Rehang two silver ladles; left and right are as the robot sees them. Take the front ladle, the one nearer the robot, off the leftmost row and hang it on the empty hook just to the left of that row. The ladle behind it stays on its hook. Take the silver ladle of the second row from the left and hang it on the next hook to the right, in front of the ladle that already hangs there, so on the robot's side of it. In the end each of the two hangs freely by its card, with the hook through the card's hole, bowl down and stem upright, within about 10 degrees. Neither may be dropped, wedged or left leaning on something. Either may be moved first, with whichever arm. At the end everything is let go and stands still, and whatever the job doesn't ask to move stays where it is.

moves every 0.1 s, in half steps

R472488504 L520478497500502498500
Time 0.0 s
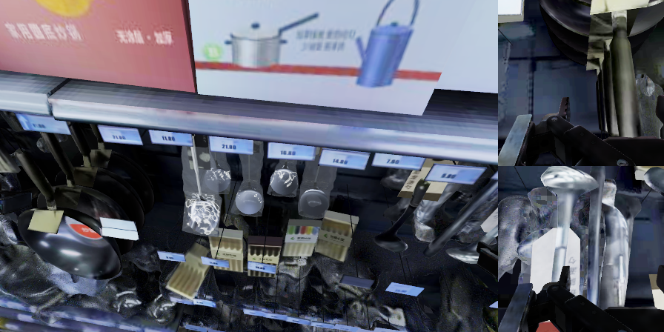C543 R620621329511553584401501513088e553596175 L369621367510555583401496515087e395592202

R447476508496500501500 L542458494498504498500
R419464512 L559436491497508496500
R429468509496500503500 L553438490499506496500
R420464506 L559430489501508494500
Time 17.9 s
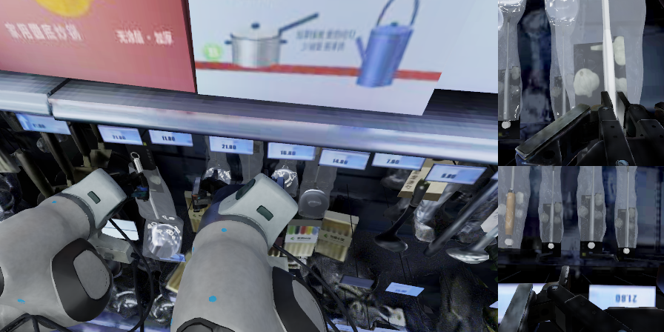C543 R496593352503535594400504502088e532588185 L438615371517543588402500519011e411585205

R491506518497502509500 L503492506
R491508518497502509500 L503494504
R490506516499502508500 L502498502e510500500
R492504513
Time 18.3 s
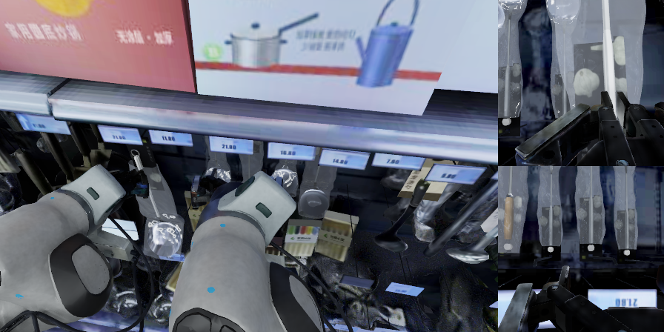C543 R495594353503536593400501503088e531587186 L439614372518543588402500520011e413585205

R495500507
R496496503
R498496498
R499498496
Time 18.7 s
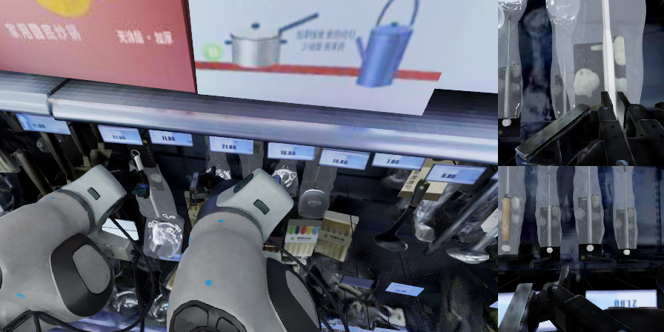C543 R494594354503536593400500503088e530586187 L439614372518544588402500519011e413586205

hold
R501500496
R503502495
R503502495
R503502495
R503502495
R503502495
R498530498500504500472 L503500506
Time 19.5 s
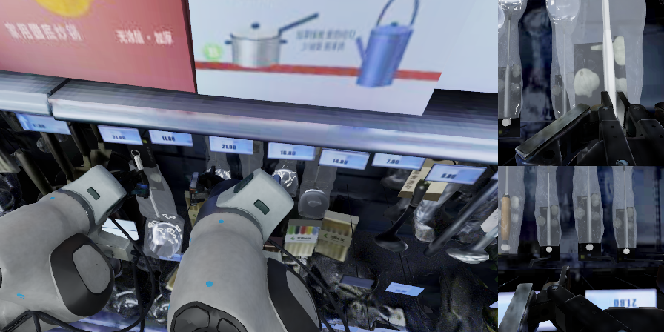C543 R494594354503536593400500503088e529587187 L438614372518544588402500519011e413586205

R492560501502510500472 L505500509
R490564501504510499473 L505498509
R493572507506514497466 L507498517
R500570514508518497475 L508500523
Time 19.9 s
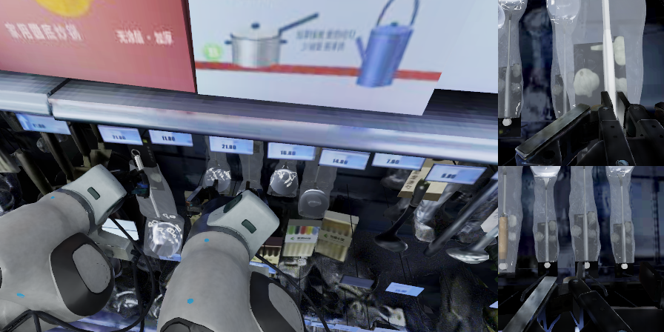C543 R491606354505537593400499505051e526589187 L439614372518544588402500520011e414585206

R506554515510516497477 L506500525e507458535
R508556523510516497480 L506502529e503448544
R508560527510514497486 L505504534
R508550525510512497486 L503502532
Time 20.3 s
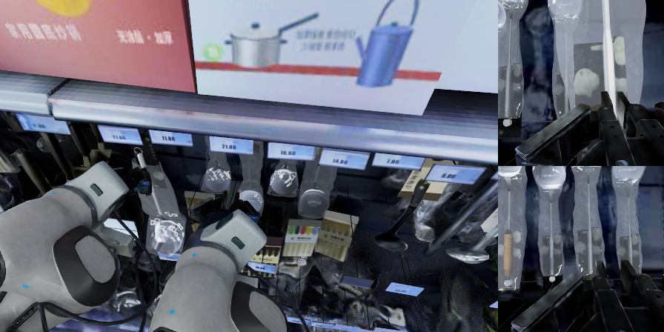C543 R490617356510536593401499511022e517593189 L439614374518544588402500520011e414581209

R512548541508508497500 L503508534
R517544556508506497500 L505510536
R516530554506504497500 L507510531
R517522570 L511510535
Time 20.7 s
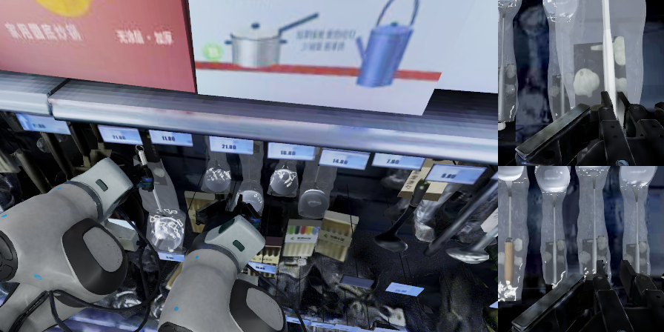C543 R492624363513532594401501514021e509595195 L439615378517544588402499519011e412575215

R511512583 L512512539
R502506579 L511508535
R497504589 L512510537
R497502598 L512512539e434436609
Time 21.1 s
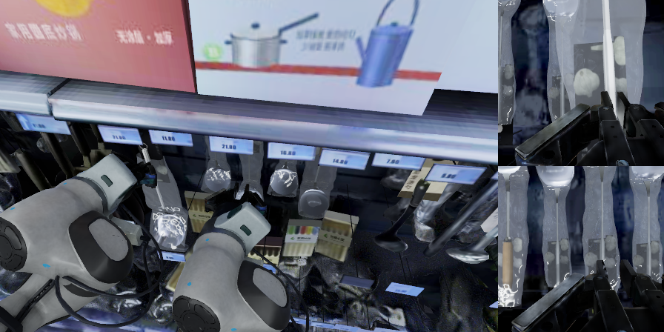C543 R495625373515531594401500516021e501594204 L440616381518544588402500519011e406568224

R493502586 L509508535e438444600
R496502592 L512508528
R497500598496496499500 L513508522
R495498586495496497500 L506504515
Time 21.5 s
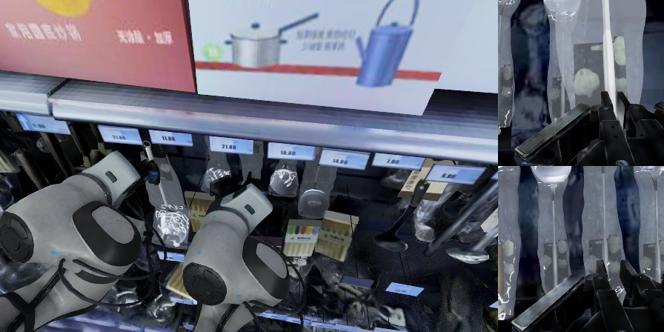C543 R497626384515531594401499516021e496590217 L441617384519544588402501520011e400563232

R496498594495496497500 L503498510
R497496598495496497500 L501496508
R493494586495494497500 L501496506
R494494584497494496500 L503498506
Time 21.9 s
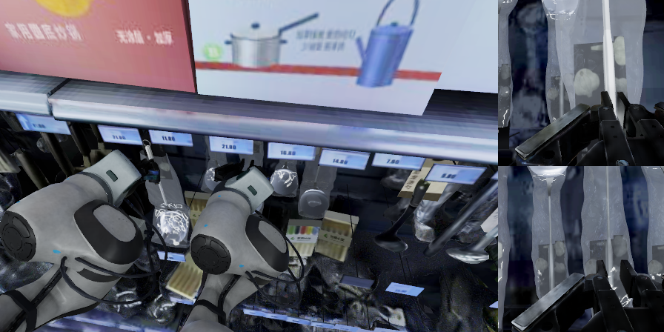C543 R499627395516532594401499517021e493588230 L440617385518544588402500520011e400562234

R493492576497494496500 L505500505
R492492570497494496500 L505502503
R493492562497494496500
R492490552497494496500
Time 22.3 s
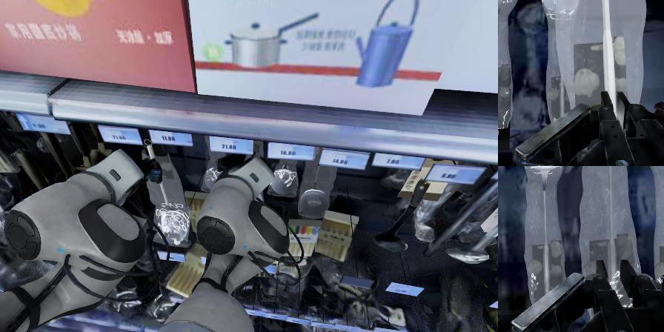C543 R500627404516532594401499517021e491587239 L441617385518544588402500519011e400562235

R490490544497494496500
R490490538497494496500
R489490536497494496500 Le490502501
R491488534498494498500 Le488500502
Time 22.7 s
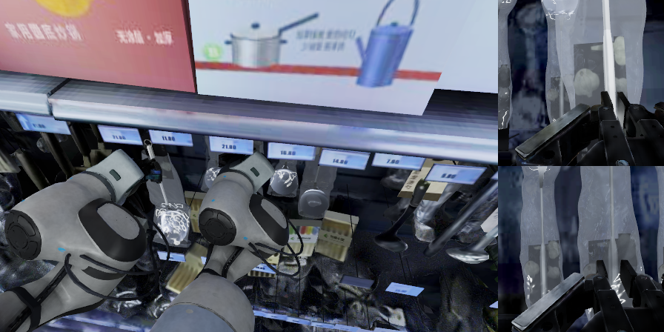C543 R500627407516532594401499517021e491587243 L441617385517544588402500519011e400561236

R493488533498494498500
R493488535497494496500
R492488529497494496500
R491488524497494496500
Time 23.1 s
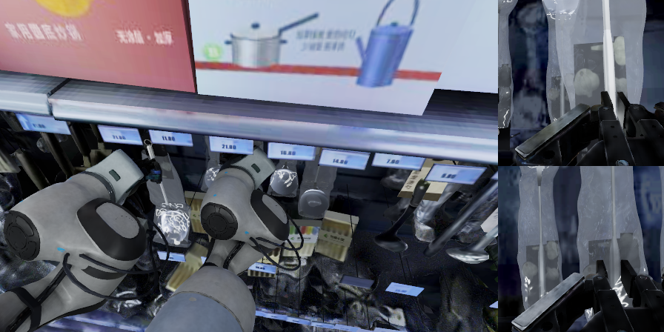C543 R500627410516532593401499517021e491586245 L441617385518544588402500520011e399561236

R491488518497494496500
R490488516497494496500
R490488514497494496500
R490488514498494498500
